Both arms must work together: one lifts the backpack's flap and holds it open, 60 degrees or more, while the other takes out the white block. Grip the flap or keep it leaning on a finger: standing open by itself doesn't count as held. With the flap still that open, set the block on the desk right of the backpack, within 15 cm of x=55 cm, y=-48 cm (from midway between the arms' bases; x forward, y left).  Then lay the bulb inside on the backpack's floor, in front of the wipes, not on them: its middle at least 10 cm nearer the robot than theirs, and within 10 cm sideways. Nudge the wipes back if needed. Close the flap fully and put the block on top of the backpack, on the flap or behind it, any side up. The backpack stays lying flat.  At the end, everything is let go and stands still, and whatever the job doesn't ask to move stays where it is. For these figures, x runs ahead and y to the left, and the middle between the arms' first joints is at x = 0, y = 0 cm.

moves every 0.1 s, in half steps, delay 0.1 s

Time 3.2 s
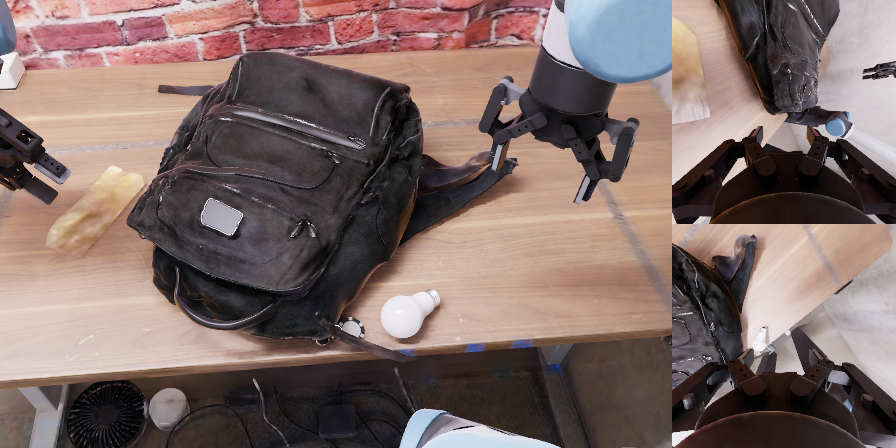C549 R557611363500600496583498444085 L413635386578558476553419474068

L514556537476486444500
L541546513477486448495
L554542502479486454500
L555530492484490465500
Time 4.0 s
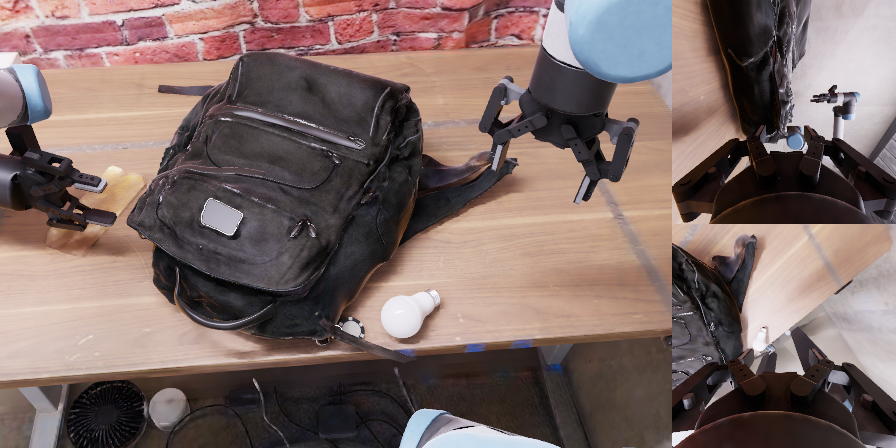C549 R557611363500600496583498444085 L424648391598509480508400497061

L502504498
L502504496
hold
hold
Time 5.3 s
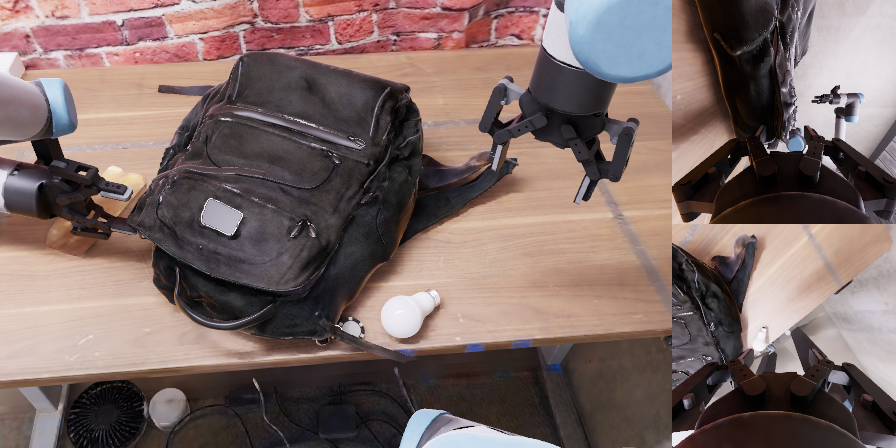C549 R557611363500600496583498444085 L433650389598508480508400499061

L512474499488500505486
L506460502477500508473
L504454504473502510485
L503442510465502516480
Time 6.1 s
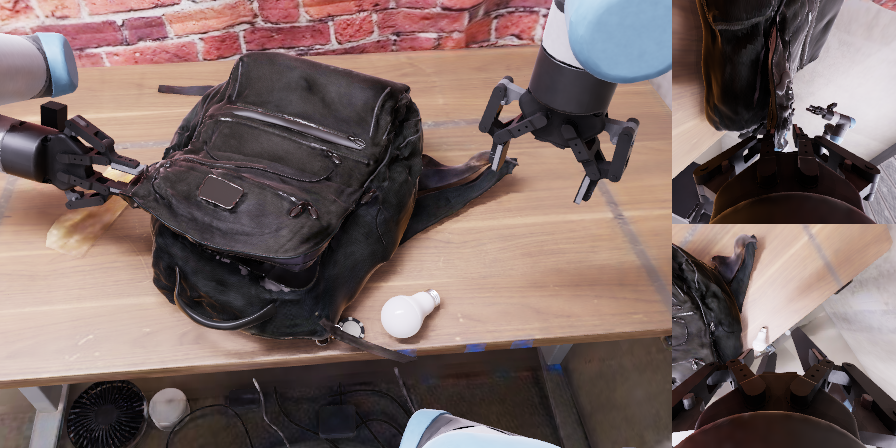C549 R557611363500600496583498444085 L436634391596514476523410537025

L522410556432500527500
R478506503506486498500 L527418568430500529500
R456514505512474497500 L529428574430502529500
R437518506518464497500 L531444578432500527500
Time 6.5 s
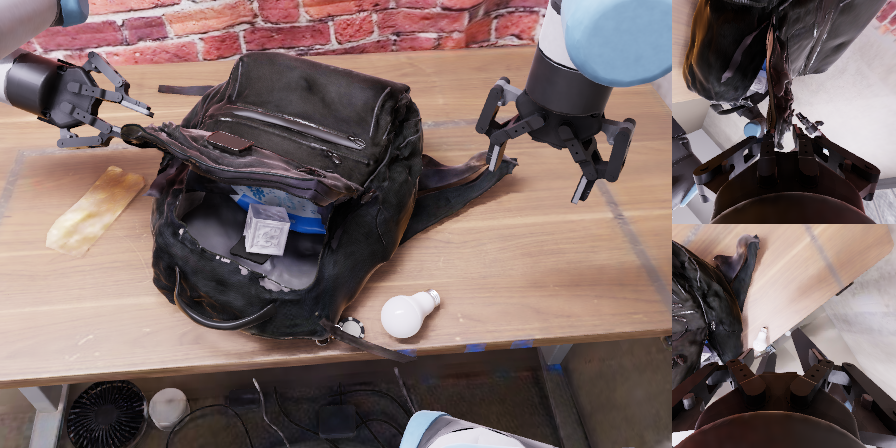C549 R555612363501600498585499447085 L440619402593519468536439571025

R435518506518462497500 L531456578434500526500
R433518506518460497500 L529472572444500522500
R433520506518460495500 L526480566451500519500
R433520506518462497494 L522490554461500515500
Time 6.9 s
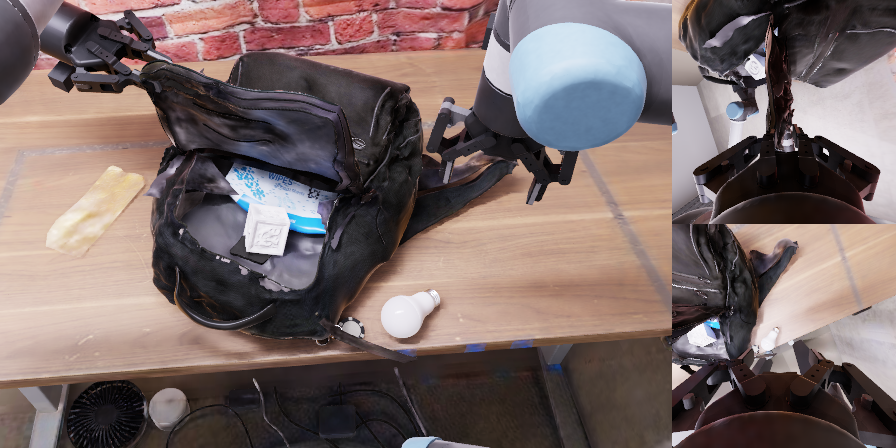C549 R543615365502599510595502470085 L446611416590519461543478588025

R433520508518462497494 L519494545465500514500
R433520508518462497493 L516498535473500510492
R433520506518460495500 L512500531475500508492
R442518504516466497500 L507500518486500505476
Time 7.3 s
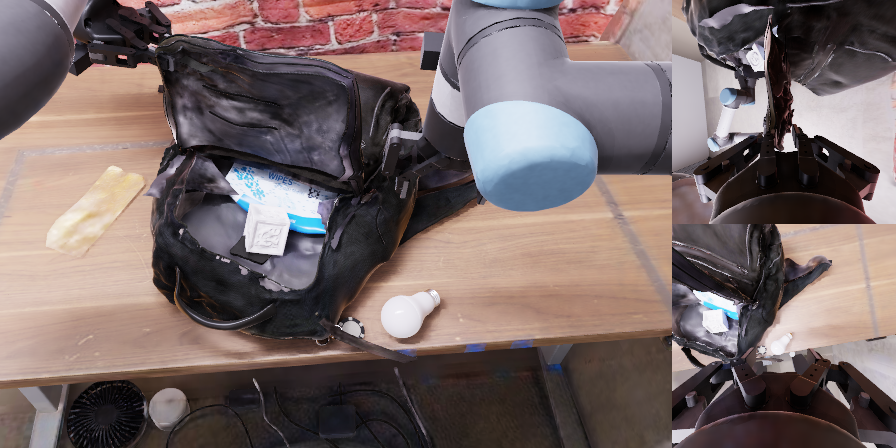C549 R531619366500597523600502494079 L449610424589517457544500590021

R450516505512470497500 L503500508494500504482
R472510502506484498500 L500498500500500500484
R488504499502492498500 L500500500500500500487
L500500500500502500487
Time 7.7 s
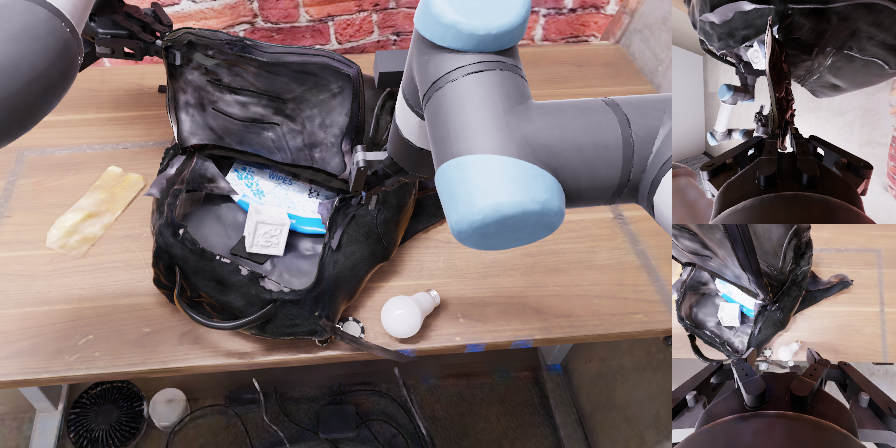C549 R523621367497596529599500510078 L450610426588517456543505590013

L500498500500502500487
hold
hold
hold
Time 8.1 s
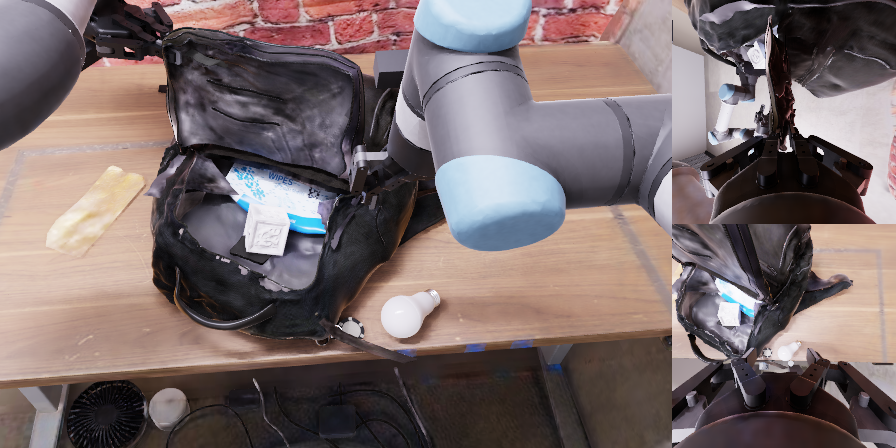C549 R523621367497596529599500510078 L450610426588516456544505590012

hold
R477510508500500502500
R453520517500500506500
R420532529501502514500
R406536534503502522500
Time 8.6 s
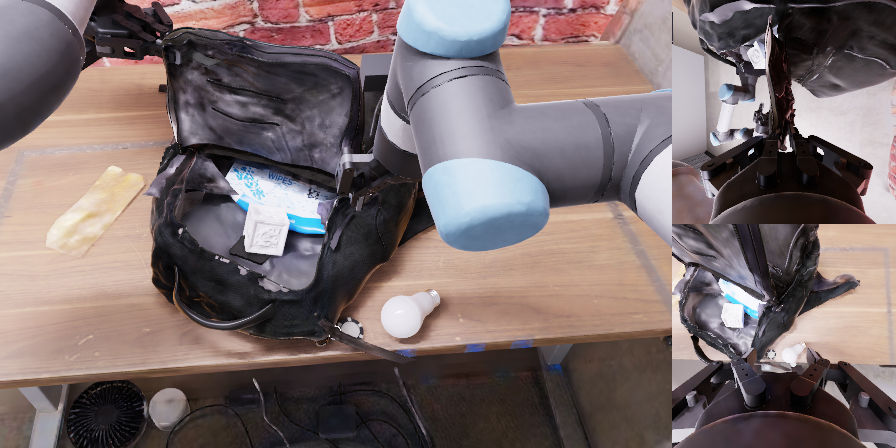C549 R517624369495596529599502510078 L450610426588516456544505590012

R385542542502502534500
R379548544501500542500
R383562546501500538496
R397574545502500528500
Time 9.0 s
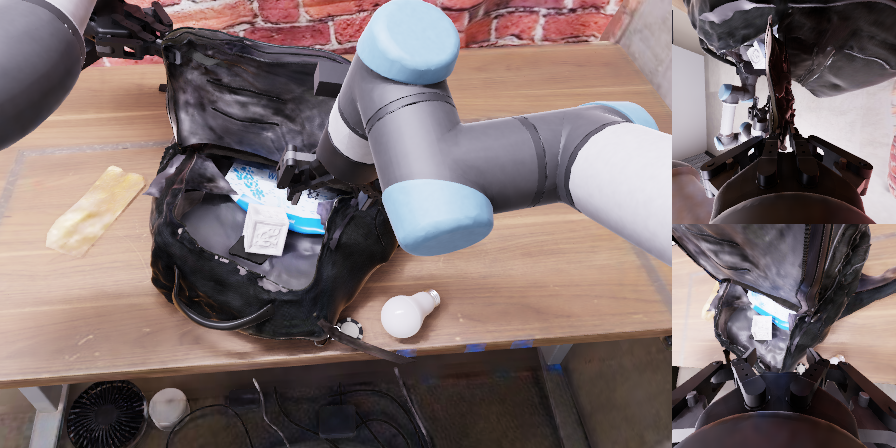C549 R497632376475592530597523510078 L450610426588516456544505590012

R423580539501500514500
R444578532500500506500
R464562522
R475550518
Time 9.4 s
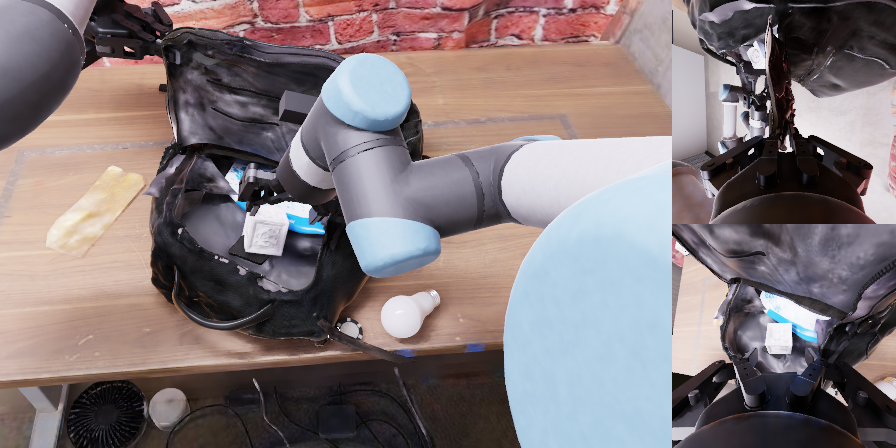C549 R483646383467589531594532510074 L450610426588516456544505590012

R489524511
R495510508
R500496504
R498498504
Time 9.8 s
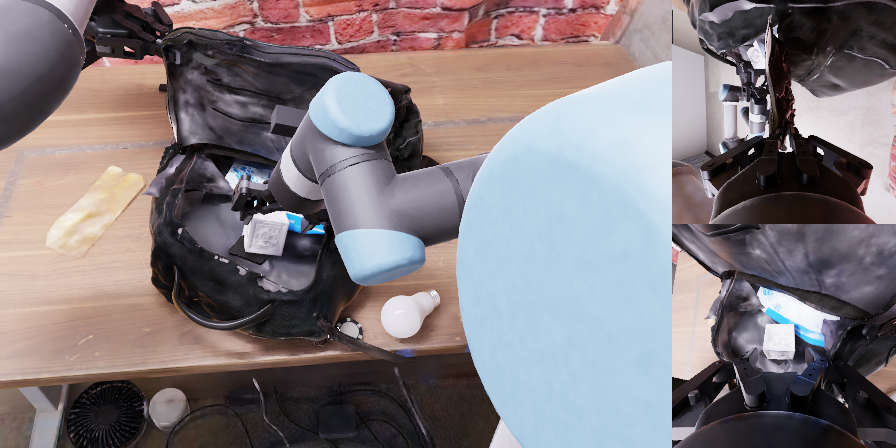C549 R481651384467589531594532510074 L450610426588516456544505590012

R500496502
R500496504
R500496502
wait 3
R494506506500502498500
R487514509500502496500
R487516509
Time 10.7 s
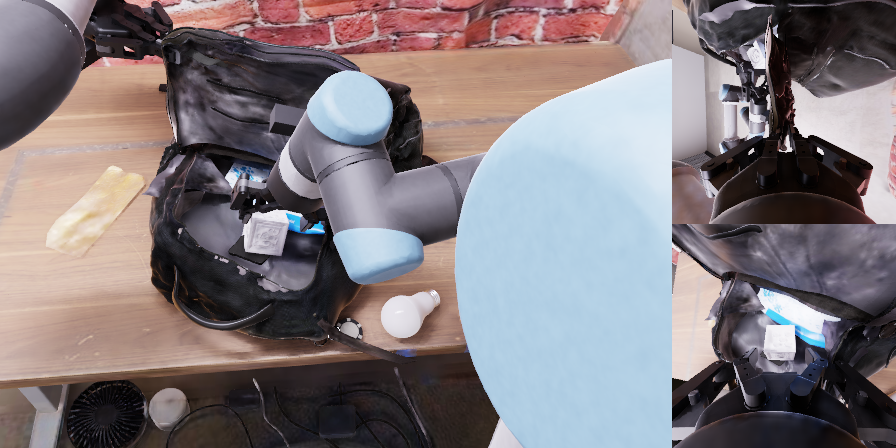C549 R481651385467589531595531509074 L450610426588516456544505590012

R490512505500500496500
R494506504
R496504502
hold
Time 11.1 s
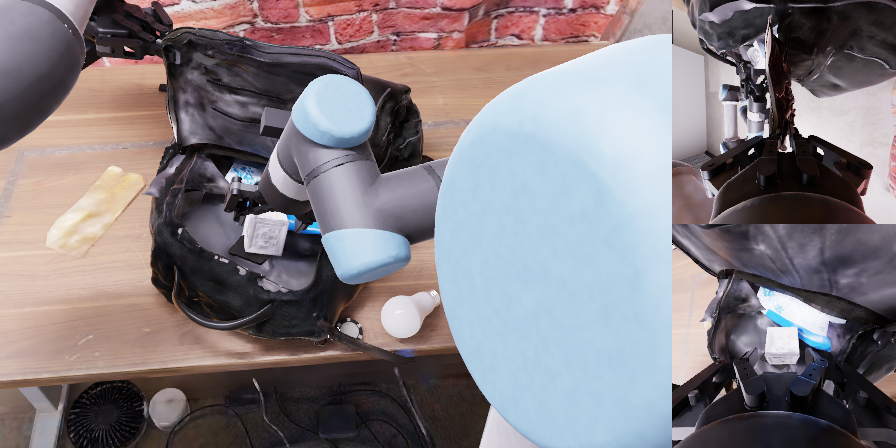C549 R479653386469590531595529509074 L450610426588516456544505590012

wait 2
R496510504
R494520506
R491522507
R494516506
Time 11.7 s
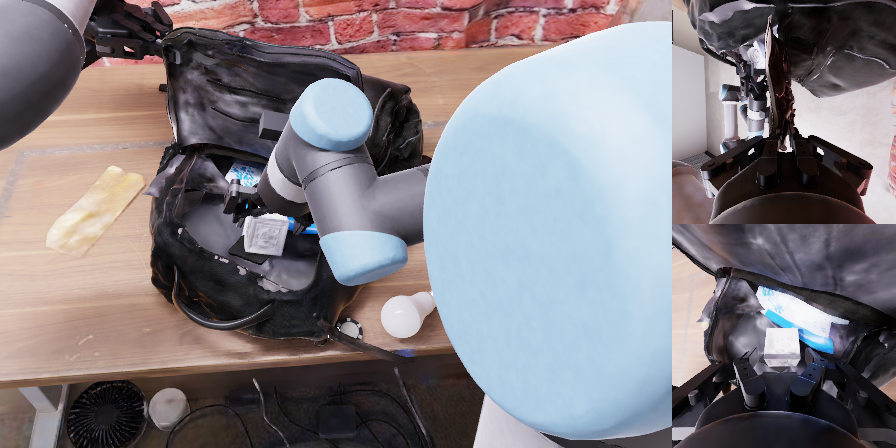C549 R478655387469590531595529509074 L450610426588516456544505590012

R496510504500500500460
R498508502500500500460
R498504500500500500460
R498502500500500500460
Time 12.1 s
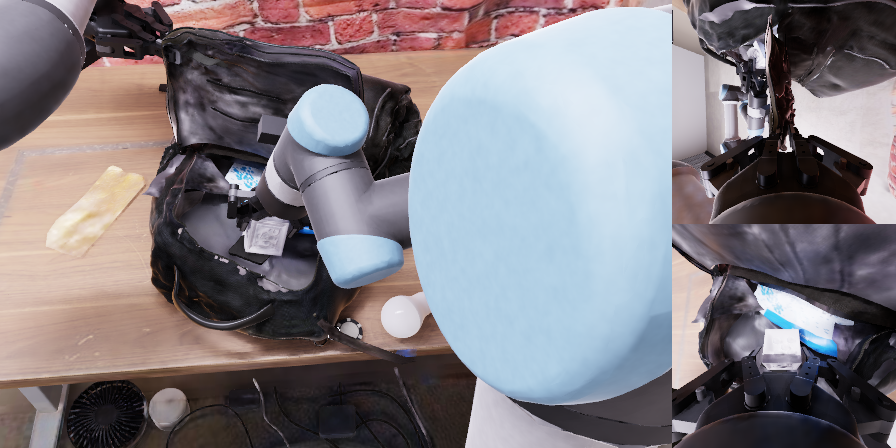C549 R478657388469590531595529509054 L450610426588516456544505590012

R498500500500500500460
R498500500500500500460
R507478486500500500460
R516454473
